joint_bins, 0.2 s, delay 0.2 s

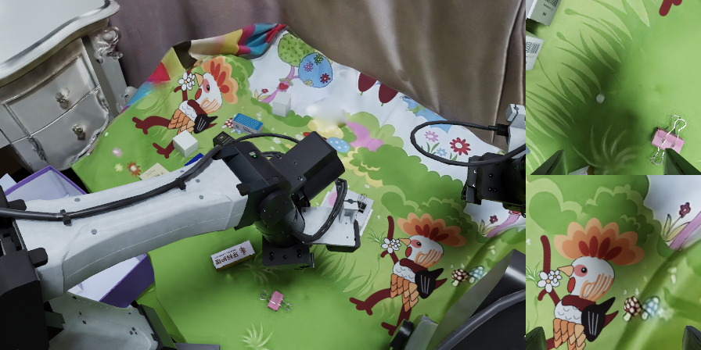R joints -34 71 67 -68 -8 -22, 223 -319 198, 33 -6 -94, -20 -98 -1, 71. L joints -52 75 55 -52 4 36, 161 -31 130, 14 -29 -95, -99 -3 -13, 52. Camera -118 17 698, 60 2 -80, 4 -100 0

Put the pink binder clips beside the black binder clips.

128 128 128 128 128 128 184 130 121 120 128 132 146 135
